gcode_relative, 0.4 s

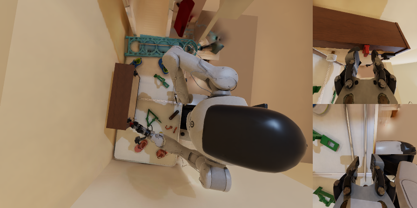R 123 -255 74, -1 -41 -91, -100 0 1, 33. L 494 95 198, 92 -38 10, -2 22 98, 32. Camera 323 -55 1189, 1 -4 -100, -99 -12 0

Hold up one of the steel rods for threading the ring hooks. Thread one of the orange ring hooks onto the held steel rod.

T1 G91 G1 X0.7 Y-0.2 Z0.5 A0.0 B0.0 C0.0 S33.3
T2 G91 G1 X-11.9 Y4.5 Z-0.7 A0.8 B-0.7 C0.5 S33.7
